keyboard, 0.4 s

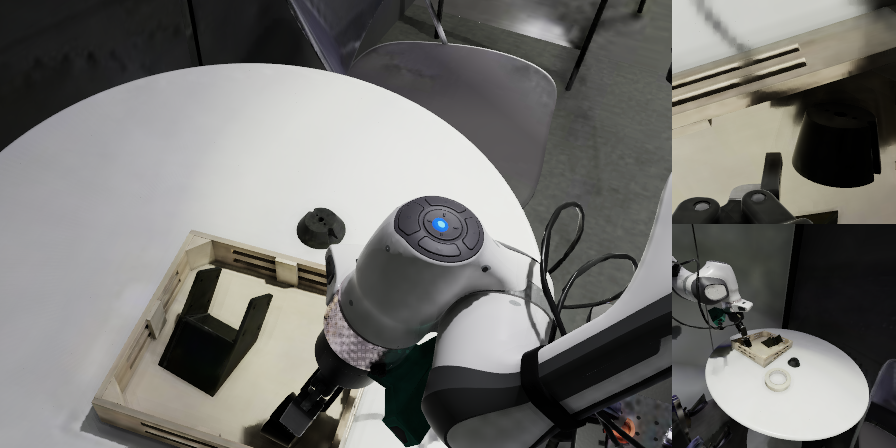R -24 790 389, -32 95 2, -56 -17 -81, 69. Camera 884, 0 77 64, 100 0 0

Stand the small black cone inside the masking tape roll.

> a1 f3 s1 x1
